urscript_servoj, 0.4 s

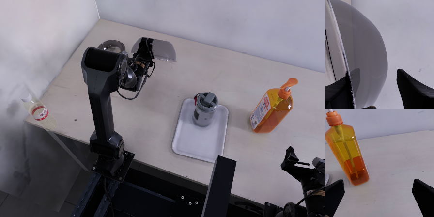R joints 10 2 0 2 22 6, 178 -290 171, 94 4 -34, 0 -99 -13, 100. L joints 8 106 -34 1 -59 -91, 447 335 168, 99 7 -15, 15 2 99, 55. Camera -201 37 851, 49 18 -85, 35 -94 0
servoj([0.1811, 0.0327, 0.0068, 0.0386, 0.3790, 0.1132]) # right
rq_move(0) # right
servoj([0.1362, 1.8500, -0.5906, 0.0209, -1.0291, -1.5920]) # left
rq_move(115) # left

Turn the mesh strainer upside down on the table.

servoj([0.1359, 1.8111, -0.6314, 0.0372, -0.6686, -1.6047]) # left
rq_move(15) # left
